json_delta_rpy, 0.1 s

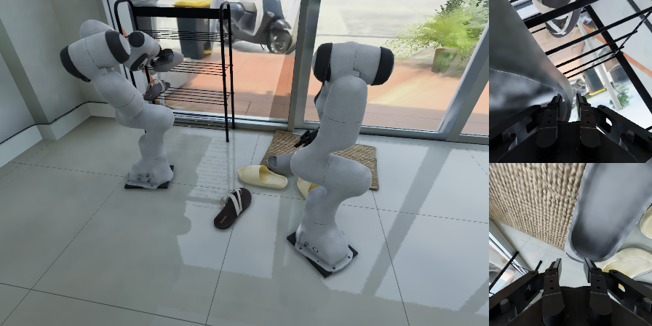R 401 -178 128, -4 71 -71, -85 -39 -35, 36. L 427 658 468, 82 39 -43, -22 89 40, 24. Camera -754 -495 894, 71 38 -59, 48 -88 0

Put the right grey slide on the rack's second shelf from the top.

{"right": {"position": {"x": 1.7, "y": -1.9, "z": -1.8}, "rotation": {"roll": 0.5, "pitch": 0.0, "yaw": -0.2}}}
